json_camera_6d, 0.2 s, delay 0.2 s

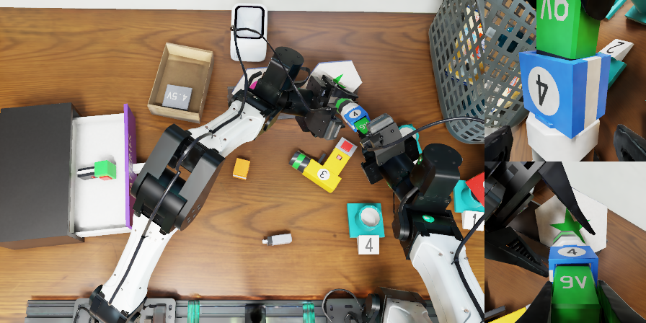R 246 -58 797, -30 -70 65, 84 -51 -16, 27. L 216 -108 858, 95 13 29, -27 82 51, 65. Camera 900, 2 -33 -94
{"right": {"position": [0.246, -0.058, 0.797], "rotation": [-0.447, -0.496, -0.744, 0.842, -0.515, -0.163], "gripper": 0.027}, "left": {"position": [0.216, -0.108, 0.858], "rotation": [0.168, 0.558, -0.812, -0.267, 0.819, 0.508], "gripper": 0.065}}

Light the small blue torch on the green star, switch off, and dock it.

{"right": {"position": [0.246, -0.058, 0.797], "rotation": [-0.448, -0.495, -0.745, 0.841, -0.516, -0.163], "gripper": 0.000}, "left": {"position": [0.220, -0.107, 0.859], "rotation": [0.168, 0.560, -0.812, -0.264, 0.819, 0.510], "gripper": 0.066}}
